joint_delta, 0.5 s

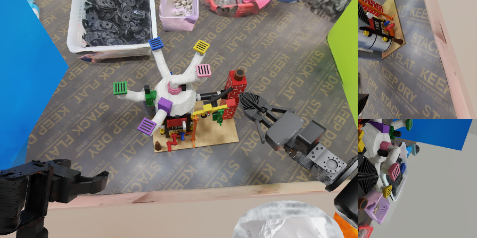R joints 10 -75 -2 -137 -56 8 0, 468 -158 299, 75 66 -8, 65 -71 26, 0. L joints 33 88 53 -143 -25 -49 -61, 314 216 225, 46 -25 -85, 30 95 -12, 94. Camera 146 3 873, 42 0 -91, 0 -100 0

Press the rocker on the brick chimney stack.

R751610185445511557621540 L500500500500500500500499
